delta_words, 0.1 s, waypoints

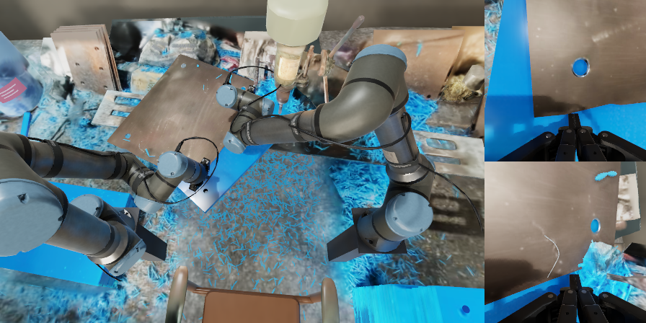R 22 967 781, 29 77 56, 36 -63 69, 0. L -163 974 427, 15 94 30, 43 -34 83, 1. Camera 1005, -2 89 45, 100 2 0

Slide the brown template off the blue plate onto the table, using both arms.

R tipaway 0 close 1 L away 1 tipaway 0 close 1
